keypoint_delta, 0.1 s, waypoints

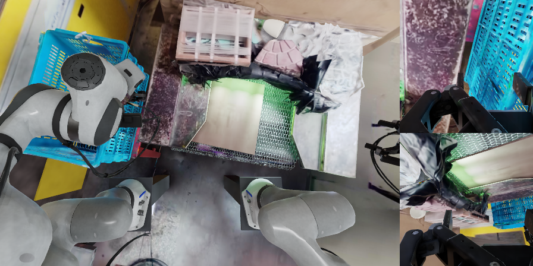R 554 548 81, -62 64 45, -60 -2 -80, 88. L -247 619 215, -16 97 19, -99 -15 -3, 61. Camera 867, 2 99 15, 100 -2 0

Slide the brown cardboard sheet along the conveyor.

R539515491470487494494493478 L626532468484473558492479570
